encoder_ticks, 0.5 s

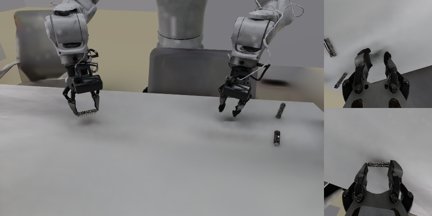R joints -56 -52 59 -83 -47 -11 70, 484 -274 51, 30 17 -94, 52 -86 1, 59. L joints 62 -63 -55 -93 55 7 -77, 425 183 45, 24 -12 -96, -42 -91 1, 35. Camera 992 -5 417, -83 -5 -55, -8 100 2
1414,1460,2717,1104,1509,1923,2850,59,2750,1334,1428,993,2673,2123,1170,35

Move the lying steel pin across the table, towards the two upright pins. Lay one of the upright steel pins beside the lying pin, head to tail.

1430,1432,2646,1050,1506,1963,2872,49,2722,1378,1446,1010,2627,2113,1197,36
